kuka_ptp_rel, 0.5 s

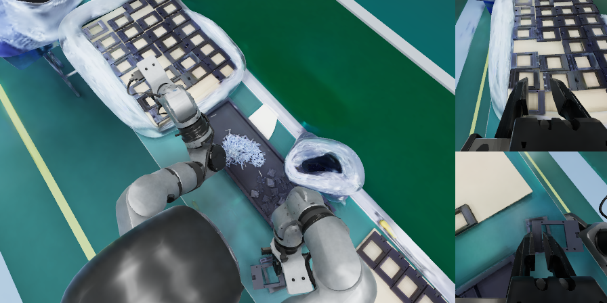R joints -115 -22 122 7 -28 -84 26, 148 -144 54, -36 -54 -77, -86 50 5, 15. L joints -63 14 60 -25 56 91 6, 179 433 100, 1 76 -65, 100 -1 0, 34. Camera 107 16 663, 19 25 -95, 80 -61 0

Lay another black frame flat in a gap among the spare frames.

R: PTP_REL {A1 -3.98, A2 -15.29, A3 4.12, A4 -9.91, A5 26.26, A6 21.57, A7 0.53}
R: GRIP(0.0)
L: GRIP(35.5)
